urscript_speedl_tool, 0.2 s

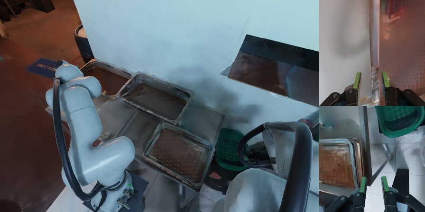R 433 815 290, -27 92 28, 81 38 -45, 30. L -557 994 929, 17 94 28, 43 -33 84, 40. Camera 1066, 0 80 60, 100 0 0

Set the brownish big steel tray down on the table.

speedl(in_tool([0.000, 0.000, 0.000, 0.00, 0.00, 0.00]), a=5) # right
rq_move(170) # right
speedl(in_tool([0.001, 0.003, 0.106, 0.00, 0.00, 0.00]), a=5) # left
rq_move(142) # left
